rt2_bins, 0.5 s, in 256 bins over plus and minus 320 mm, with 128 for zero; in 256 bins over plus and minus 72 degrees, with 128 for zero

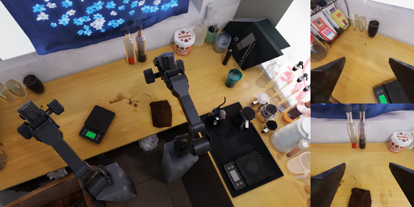R 355 -218 289, 78 -2 -63, -1 -100 1, 86. L 318 362 280, 68 33 -65, 44 -90 0, 86. Camera -195 17 1143, 40 -15 -90, -36 -93 0

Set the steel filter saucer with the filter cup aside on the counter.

0 128 128 128 128 128 128 0 103 162 131 130 126 158 0
